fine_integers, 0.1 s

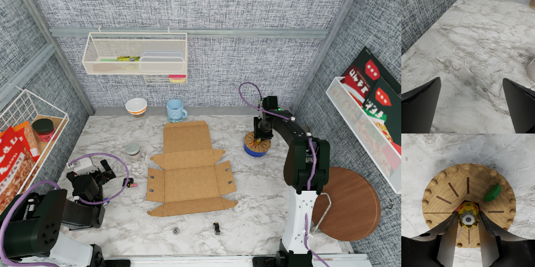R 522 -318 72, 49 -4 -87, -7 -100 0, 27. L 346 399 92, 90 41 -14, 42 -91 4, 85. Camera -76 -17 806, 65 -2 -76, -2 -100 1
52236,-31790,7222,30171,-1076,7929,2701,34584,39859,9189,-21360,-5064,-18766,8480

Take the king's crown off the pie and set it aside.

52204,-31789,9142,30170,-1069,7928,0,34591,39859,9205,-21355,-5063,-18772,8480
